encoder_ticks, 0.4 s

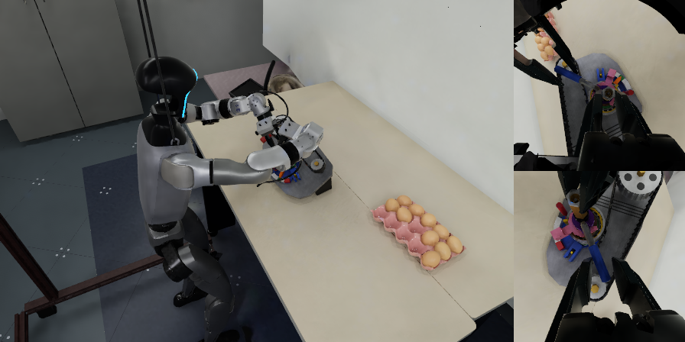R joints -96 -38 59 58 13 -24 74, 398 -49 154, 18 55 -82, 77 44 47, 27. L joints -72 34 -34 1 11 24 -76, 339 4 142, 21 -58 -78, -84 30 -45, 17. Camera -68 -805 863, 28 68 -67, 93 -38 0
959,1612,2718,2703,2196,1780,2893,27,1230,2432,1660,2060,2170,2321,1189,17

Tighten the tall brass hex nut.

959,1612,2718,2703,2196,1779,2893,28,1233,2430,1663,2064,2159,2328,1189,28
